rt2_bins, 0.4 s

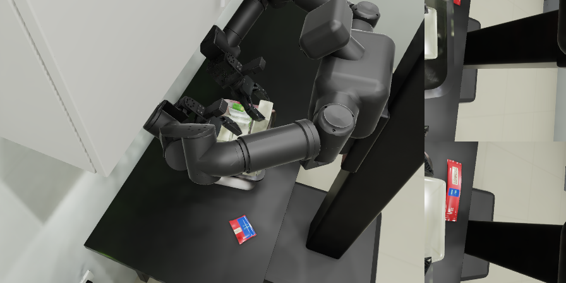R 202 -49 216, -70 -10 -71, -14 99 0, 84. L 228 144 218, -79 -11 -60, -14 99 0, 108. Camera 59 803 1167, 23 -55 -80, -92 -39 1

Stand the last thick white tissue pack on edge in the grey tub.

0 128 128 118 128 128 128 105 128 128 128 128 128 128 0
